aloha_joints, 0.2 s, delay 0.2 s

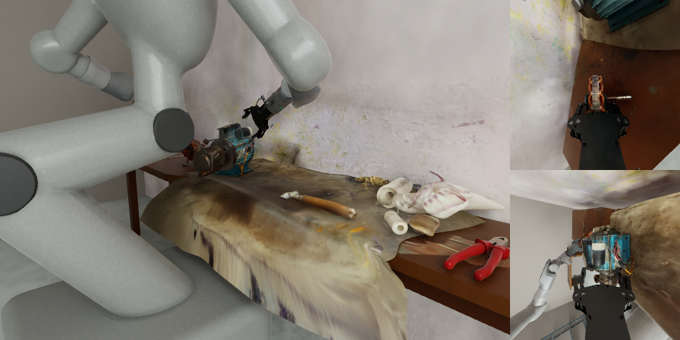R joints 31 21 -57 -79 106 46 -10, 374 107 186, 3 86 -51, 15 -50 -85, 69. L joints 37 43 -15 -88 30 -15 -23, 333 462 86, 70 -14 -70, -71 -26 -66, 30. Camera -341 -796 283, 62 76 -21, 78 -63 0
[0.638, 0.759, -0.255, -1.528, 0.517, -0.264, -0.400, 0.44, 0.535, 0.371, -0.995, -1.377, 1.843, 0.804, -0.176, 0.99]

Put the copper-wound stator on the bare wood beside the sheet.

[0.625, 0.758, -0.245, -1.514, 0.518, -0.266, -0.399, 0.00, 0.535, 0.371, -0.995, -1.377, 1.843, 0.804, -0.176, 1.00]
